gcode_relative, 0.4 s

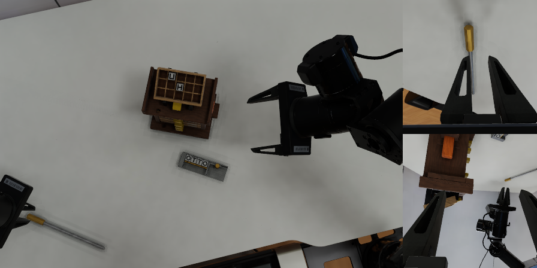R 288 -104 160, 20 64 -74, -98 19 -10, 76. L 248 317 55, -7 -13 -99, 78 -63 2, 21. Camera 160 20 839, 19 -5 -98, -24 -97 0

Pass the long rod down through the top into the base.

T1 G91 G1 X0.0 Y0.0 Z0.0 A0.0 B0.0 C0.0 S76.3
T2 G91 G1 X-2.5 Y11.1 Z-2.7 A-0.4 B2.0 C3.2 S21.3
